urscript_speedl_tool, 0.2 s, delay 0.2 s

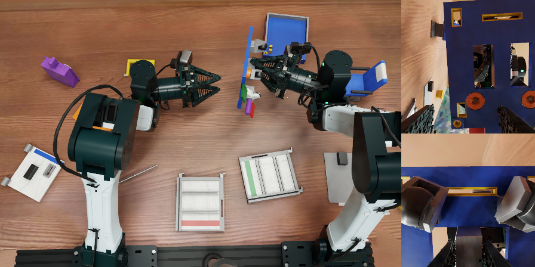R 135 729 425, -91 9 41, 2 99 -17, 18. L 39 767 396, 99 0 11, -1 -99 10, 47. Camera 899, 0 95 33, 100 0 0

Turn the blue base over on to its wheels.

speedl(in_tool([0.001, 0.011, 0.001, -0.01, -0.01, 0.04]), a=5) # right
rq_move(244) # right
speedl(in_tool([-0.002, -0.003, 0.026, -0.02, -0.02, -0.06]), a=5) # left
rq_move(120) # left
